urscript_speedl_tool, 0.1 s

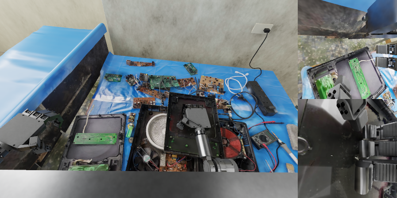R 187 681 399, -27 93 25, -50 9 -86, 0, tips -62 -85 119, -59 -90 114, -31 -92 92, -6 -90 64. L -412 546 241, 0 100 -5, -18 5 98, 78, tips -58 69 138, -74 156 130, -52 182 130, -11 105 32. Base. Camera 762, -1 78 62, 100 1 0

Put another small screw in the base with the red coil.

speedl(in_tool([-0.002, 0.000, -0.007, 0.00, 0.00, 0.00]), a=5) # right
rq_move(255) # right
set_thumb([0.000, 0.000, 0.000]) # right
set_index([0.000, 0.000, 0.000]) # right
set_middle([0.000, 0.000, 0.000]) # right
set_ring([0.000, 0.000, 0.000]) # right
speedl(in_tool([0.000, 0.000, 0.000, 0.00, 0.00, 0.00]), a=5) # left
rq_move(101) # left
set_thumb([0.000, 0.000, 0.000]) # left
set_index([0.000, 0.000, 0.000]) # left
set_middle([0.000, 0.000, 0.000]) # left
set_ring([0.000, 0.000, 0.000]) # left
set_base([0.000, 0.000, 0.00])
